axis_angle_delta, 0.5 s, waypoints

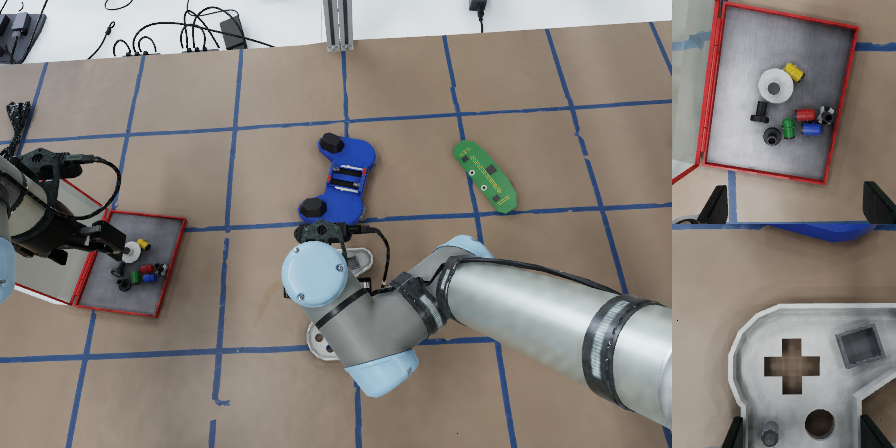R 408 36 17, 22 0 -98, 0 -100 0, 74. L 442 405 155, 0 0 -100, 1 -100 0, 87. Camera 171 -12 823, 42 4 -91, -3 -100 -6

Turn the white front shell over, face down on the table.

right position: 0.0 0.0 1.8; rotation: -0.10 0.89 0.45 0.5; gripper: 8.7
left position: 0.0 0.0 0.0; rotation: 0.63 -0.59 -0.51 0.1; gripper: 8.8
